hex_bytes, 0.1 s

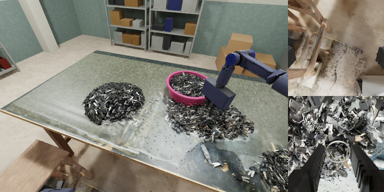R 356 537 507, 0 100 0, 38 0 -93, 25. L -435 903 225, -1 86 51, 100 0 2, 82. Base. Camera 669, 0 67 75, 100 -1 0

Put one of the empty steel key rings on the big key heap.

7FA7FD848800800800C5B800800800800800800000800800800
